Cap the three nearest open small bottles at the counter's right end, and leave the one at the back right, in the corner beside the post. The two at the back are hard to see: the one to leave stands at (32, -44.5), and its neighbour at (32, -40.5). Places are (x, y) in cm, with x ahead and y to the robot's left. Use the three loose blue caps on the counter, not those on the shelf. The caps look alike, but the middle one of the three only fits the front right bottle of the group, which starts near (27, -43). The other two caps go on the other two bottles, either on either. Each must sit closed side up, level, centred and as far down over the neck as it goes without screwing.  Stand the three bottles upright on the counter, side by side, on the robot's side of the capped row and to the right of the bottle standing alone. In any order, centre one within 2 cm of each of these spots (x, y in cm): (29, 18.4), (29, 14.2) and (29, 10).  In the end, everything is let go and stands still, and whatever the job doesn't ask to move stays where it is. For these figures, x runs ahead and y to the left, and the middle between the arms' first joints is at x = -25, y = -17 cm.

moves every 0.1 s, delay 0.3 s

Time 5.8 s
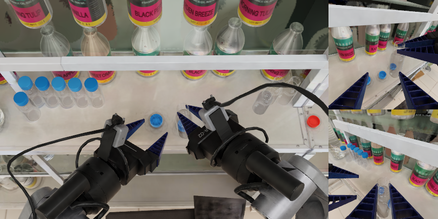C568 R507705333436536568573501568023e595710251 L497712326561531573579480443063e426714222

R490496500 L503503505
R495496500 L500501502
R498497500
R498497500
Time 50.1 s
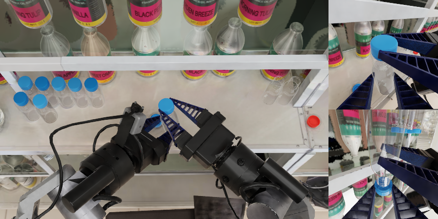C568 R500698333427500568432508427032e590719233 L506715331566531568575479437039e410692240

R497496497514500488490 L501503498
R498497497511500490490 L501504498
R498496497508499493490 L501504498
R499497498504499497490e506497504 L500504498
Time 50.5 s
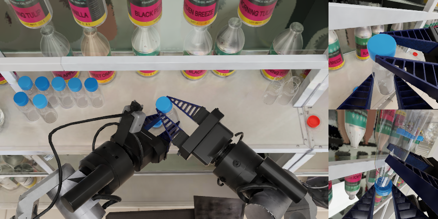C568 R499696333427500569435532431032e591719235 L506714331566530569575479437039e410692240

R499498499 L500505498
L501505498
L501505498
L500505498
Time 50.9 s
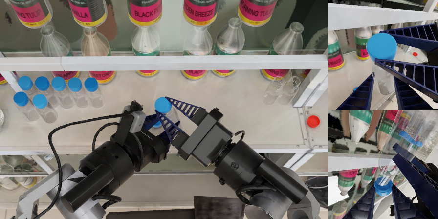C568 R498696332427501568438540433032e593718236 L506714331566530569575480437039e410692240

L500505498
L500505498
L500505498
L500505498
L500505498
L500504498
L500502499
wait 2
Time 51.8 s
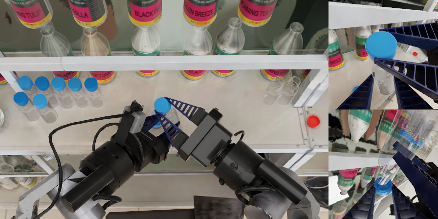C568 R498696332427500568438540433032e593718236 L506715331566530568575479437039e410692240

hold
R502504501
R503508502
R503511502
R501511500
R502510502
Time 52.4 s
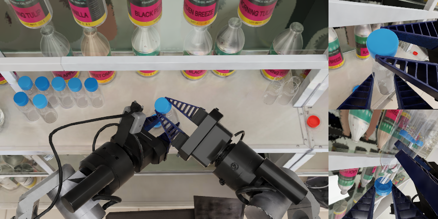C568 R499697333427500568438541433032e594717236 L506715331566531568575479437039e410692240

R503510503
R505509505496501502490 L501498501
R507509506492501505490 L501498501
R507509506486501509490 L501498500
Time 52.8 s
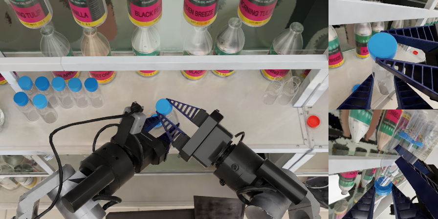C568 R499698332426498568438540433032e595716237 L506716331566532568575479437039e410692240

R507510506482501512490 L501498500
R507511504482501513490 L501498500
R506512503483501513490
R505514501489501508490
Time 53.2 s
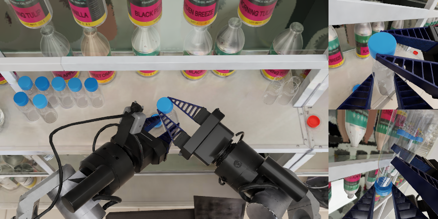C568 R499698334426499567434520428032e594717236 L506715331566531568575479437039e410692240

R503516499494501502490
R503518498497501499490
R503520498497501499490 L500498501
R503519499497500498490 L499498502
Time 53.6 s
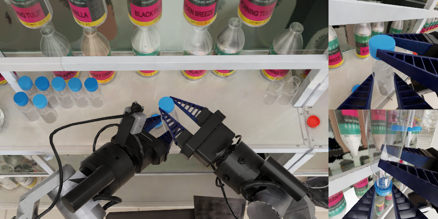C568 R500698334427497568432501427032e592718234 L506716331566531568575479437039e410692240

R502519499497500497490 L499498502
R502517499497500497490 L499497502
R502517500497500498490 L499496503
R502517500496500498490 L499496503
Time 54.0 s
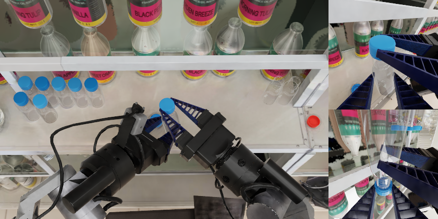C568 R501699333427496568432501427032e592719233 L506716330566532568575479437039e410692240

R502516500497500497490 L499496503
R502516500497500497490 L499496503
R502516499497500497490 L499495502
R502516499497500497490 L499495502
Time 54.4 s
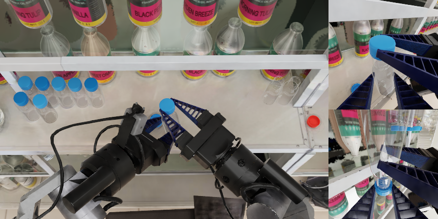C568 R500699333427496568432500427032e592719233 L506716330566532568575478437039e410692240

R502516499497500498490 L499495502
R502516499497500498490 L499496502
R502516499497500498490 L499496502
R502517499497500498490 L499497502
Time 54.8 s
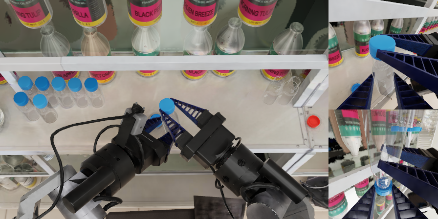C568 R500699333427496568432501427032e592719233 L506716330566532568575478437039e410692240

R502517499497500497490 L499497502
R502517500497500497490 L499497502
R502517500497500497490 L499497502
R502517500497500498490 L499497502
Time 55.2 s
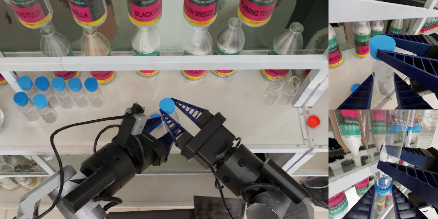C568 R501699333427496568432501427032e593718233 L507716330566532568575478437039e410692240

R502517500497500498490 L499497502
R501517500497500497490 L499497502
R501517500497500497490 L498497502
R502517500497500497490 L499497502
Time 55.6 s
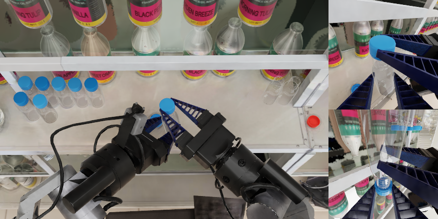C568 R501699333427495568432500427032e593718233 L507716330566532568575478437039e410692240

R502517500497500497490 L499497502
R502517500497500497490 L499497502
R501510500497500497490 L499497502
R501503501498500496490 L499497502
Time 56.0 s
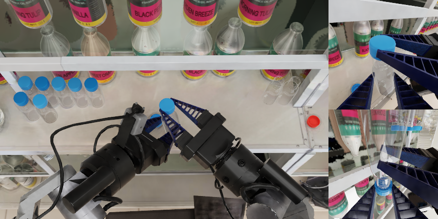C568 R500699333427496568432501427032e592719233 L506716330566532568575478437039e410692240

R500496501501500495490 L500497502
R499492500504500493490
R497493500508500491490
R496494499512500489490 L499503499
R496497498513500488490 L499507497
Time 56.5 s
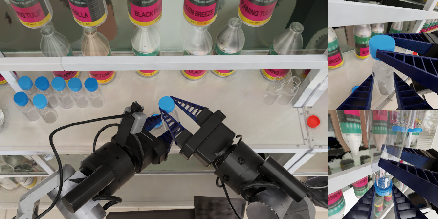C568 R500697334427500568432508427032e590719233 L506714331566530568575479437039e410692240

R497496497514500488490 L500507497
R498497497511500490490 L500507498
R498498497507499493490 L500507498
R498499498504499497490e506497504 L500507497
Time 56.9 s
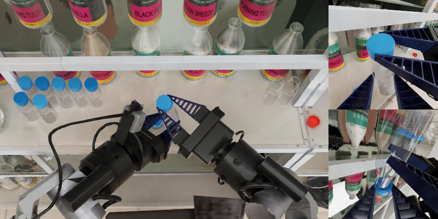C568 R499695333427500569435532431032e591718235 L506713332566529569575480437039e410692240

L500507497
L500507498
L500507498
L500507498
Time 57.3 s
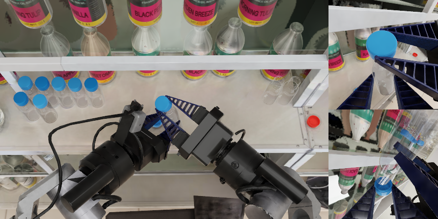C568 R498695333427499568438541433032e593717237 L506713332566529569575480437039e410692240

L500507497
L500507497
L500506498
L500506498
L500506498
L500506498
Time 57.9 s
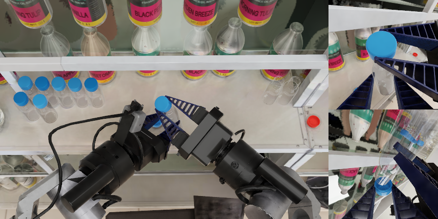C568 R498695333427500568438541433032e593717237 L506713332566530569575480437039e410692240

L500506497
L500504498
L500503499
L500503499
L500503499
L500503499
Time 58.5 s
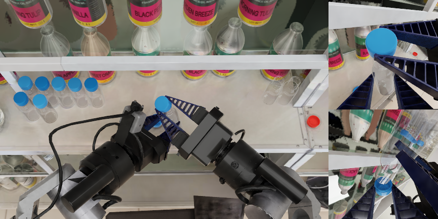C568 R498695333427500568438541433032e594717237 L506714331566531568575479437039e410692240

L500502499
L500502499
L500502499
L500502499
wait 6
R502505500
R504510500
R503513499
R502512498
R503510500
R504510502
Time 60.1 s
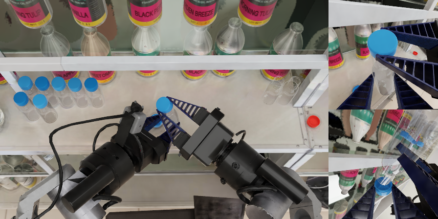C568 R499697333427499568438541434032e595716237 L506715331566531568575479437039e410692240

R505509504495501502490 L500498501
R507508506491501505490 L499497501
R507508506486501510490 L500497501
R507509505483501513490 L500497501
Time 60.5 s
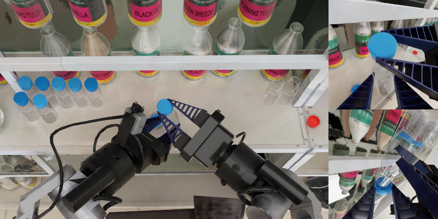C568 R499698333426498568437539433032e596716237 L506716331566532568575479437039e410692240

R506510503483501513490 L500497501
R506511502484501512490 L500497501
R504513500489501507490 L500497501
R503515498494501503490 L500497501
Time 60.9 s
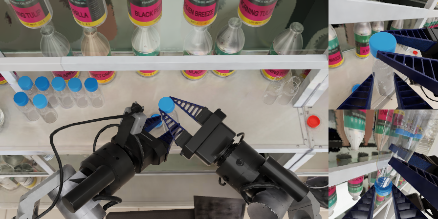C568 R500698334426498568433513427032e595717235 L506716331566532568575479437039e410692240

R502517498496500500490 L499497502
R502519497497500499490 L499497502
R502518498498500498490 L499496502
R502516498497500498490 L499495503
